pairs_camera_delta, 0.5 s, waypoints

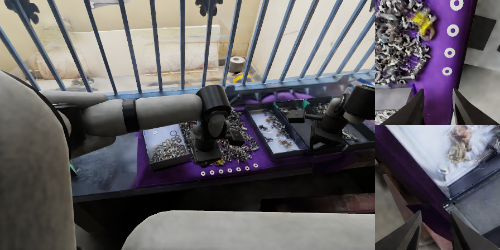R 407 66 598, 0 68 73, 47 -64 60, 32. L 48 111 572, 0 67 74, 21 72 -66, 32. Base. Camera 549, 1 -69 -72

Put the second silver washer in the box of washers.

R: position x=+0 y=+0 z=+0 rotation rx=+0.8 ry=+0.5 rz=+0.2 grip=-1 | L: position x=+2 y=+34 z=+15 rotation rx=-2.1 ry=-0.3 rz=+0.8 grip=+1 | base forward=+0 left=+0 turn_left=+0.0
